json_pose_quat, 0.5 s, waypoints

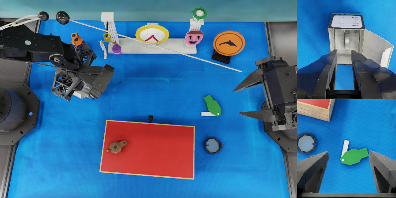R 4 -221 206, -1 57 -82, 98 18 11, 50. L 90 209 81, 0 0 -100, -91 41 0, 16. Camera -137 -2 687, 28 1 -96, 2 -100 -1
{"right": {"position": [0.004, -0.221, 0.206], "rotation": [0.192, -0.598, -0.743, -0.231], "gripper": 0.050}, "left": {"position": [0.090, 0.209, 0.081], "rotation": [0.000, 0.542, -0.840, 0.001], "gripper": 0.016}}

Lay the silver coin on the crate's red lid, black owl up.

{"right": {"position": [0.004, -0.221, 0.205], "rotation": [0.194, -0.600, -0.740, -0.233]}, "left": {"position": [0.088, 0.215, 0.049], "rotation": [-0.002, 0.544, -0.839, -0.005], "gripper": 0.015}}
